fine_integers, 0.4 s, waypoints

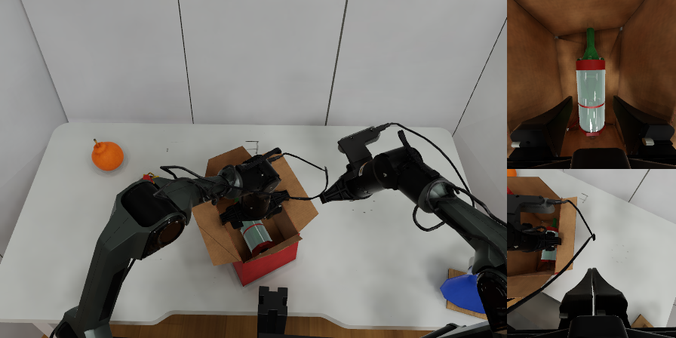R 316 -170 212, 41 21 -88, 46 -89 0, 0. L 325 22 71, 17 7 -98, 41 -91 0, 68. Camera -235 9 980, 62 1 -79, 2 -100 0
31557,-16984,21151,-28607,-7002,-7080,0,32528,2209,7081,-30264,-6501,-2761,6846

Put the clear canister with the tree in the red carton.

31553,-16993,21136,-28611,-7011,-7080,0,31832,2840,17795,-33564,-7754,-4505,6858
